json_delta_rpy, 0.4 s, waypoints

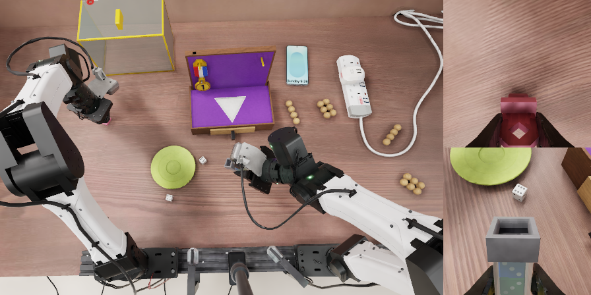R 229 -14 76, 23 66 -71, 94 -34 -1, 22. L 398 381 35, 0 1 -100, -39 -92 -1, 24. Camera 63 33 785, 30 0 -95, -1 -100 -1

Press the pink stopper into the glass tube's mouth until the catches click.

{"right": {"position": {"x": 0.0, "y": 0.1, "z": 0.2}, "grip": 0.12}, "left": {"position": {"x": 6.8, "y": -0.7, "z": 16.9}, "rotation": {"roll": -0.6, "pitch": -0.8, "yaw": -0.4}, "grip": 0.14}}
